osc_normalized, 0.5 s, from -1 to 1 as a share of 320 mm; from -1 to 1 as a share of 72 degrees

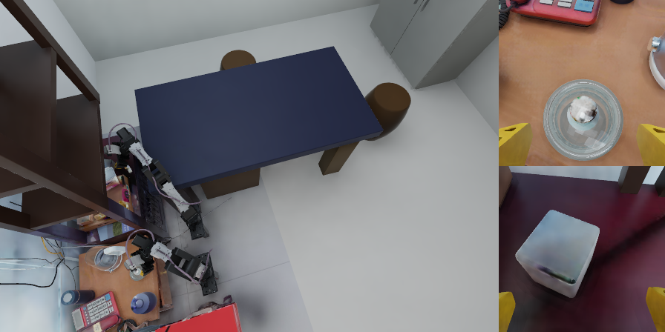R 351 -596 182, 83 0 -55, 7 -99 11, 94. L 319 28 103, 70 32 -64, 43 -90 2, 71. Camera -202 286 1568, -12 -40 -91, -96 29 0

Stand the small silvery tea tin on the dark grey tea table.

[0.041, 0.010, -0.066, -0.001, -0.031, -0.002, -1.00, 0.066, 0.023, -0.093, 0.000, -0.010, -0.007, -0.50]
